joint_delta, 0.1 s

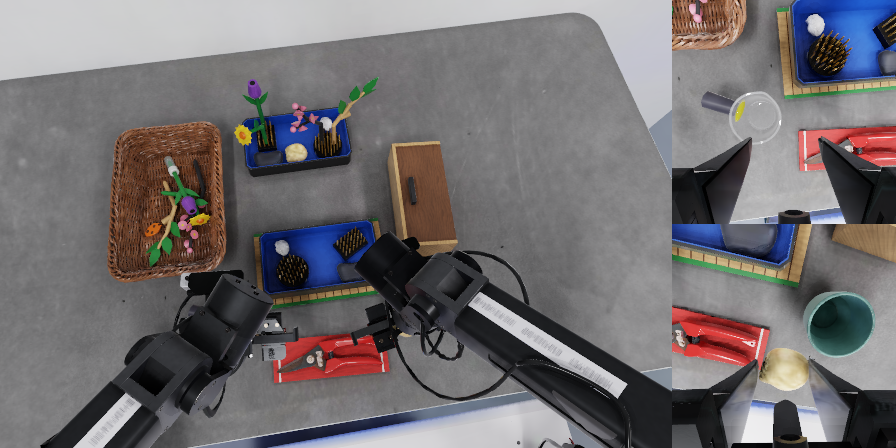R joints 38 98 72 -64 0 25, 238 -115 89, 1 0 -100, 21 -98 0, 43. L joints -40 85 63 -51 -9 -34, 256 119 110, 29 -6 -95, -8 -100 4, 63. Camera 161 0 743, 36 -5 -93, -13 -99 0

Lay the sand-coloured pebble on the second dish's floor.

R506559597457502449457 L516410415530505558499
